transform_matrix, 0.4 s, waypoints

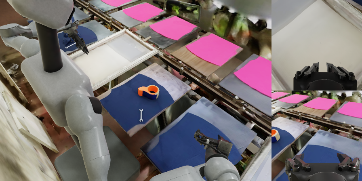R 409 -560 248, 70 42 -58, 50 -86 -2, 89. L 371 516 116, 30 -32 -90, -72 -69 1, 23. Camera -112 -634 997, 44 50 -75, 76 -66 1
right matrix: 0.510 0.505 0.697 0.409 0.275 -0.863 0.424 -0.560 0.815 -0.024 -0.578 0.248; gripper: 0.089
left matrix: 0.629 -0.719 0.296 0.371 -0.645 -0.695 -0.317 0.516 0.434 0.008 -0.901 0.116; gripper: 0.023

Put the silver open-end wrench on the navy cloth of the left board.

left matrix: 0.320 -0.936 0.146 0.377 -0.845 -0.352 -0.402 0.357 0.428 0.005 -0.904 0.121; gripper: 0.024
